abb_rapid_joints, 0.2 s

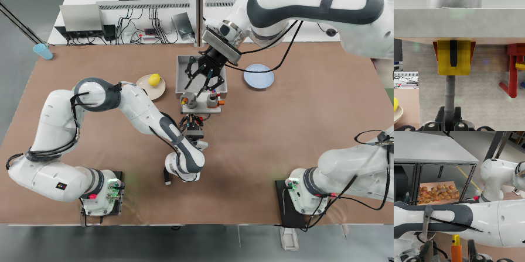R joints -25 28 82 -102 33 111 -116, 277 37 453, -63 58 -51, 49 81 33, 40. L joints -21 64 -59 -131 140 50 -142, 346 55 153, 100 2 2, 2 -100 0, 9. Camera -54 20 937, 35 1 -94, -1 -100 -1
T_ROB_R: MoveAbsJ [-25.1,28.0,81.8,-102.0,32.9,111.5,-116.1], vmax, fine, tool0;
T_ROB_R: g_MoveTo 39.6;
T_ROB_L: MoveAbsJ [-20.9,64.0,-59.4,-130.8,139.7,50.2,-142.5], vmax, fine, tool0;
T_ROB_L: g_MoveTo 8.7;

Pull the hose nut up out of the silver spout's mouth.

T_ROB_R: g_MoveTo 39.5;
T_ROB_L: MoveAbsJ [-19.4,62.3,-61.3,-132.2,138.9,50.8,-141.4], vmax, fine, tool0;
T_ROB_L: g_MoveTo 0.2;
